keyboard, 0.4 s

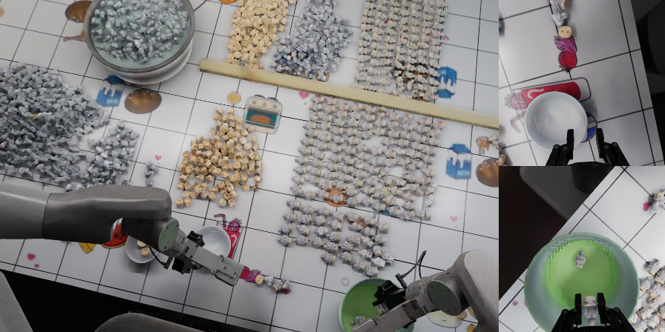R 269 980 16, -22 97 -12, -51 -1 86, 20. L -118 1037 122, 21 97 -10, -44 0 -90, 29. Camera 1104, 0 95 31, 100 0 0

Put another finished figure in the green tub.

R> a11 f56 s8 x17 L> d53 f3 s15 q2 x1
